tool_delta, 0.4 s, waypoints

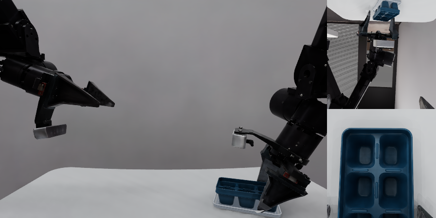R 184 177 387, -46 87 16, 35 1 94, 88. L -119 2 402, 93 35 -4, 4 2 100, 88. Camera 204, 0 4 100, 100 1 0

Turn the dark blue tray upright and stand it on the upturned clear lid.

R507502446500502500501 L500501501500500500501
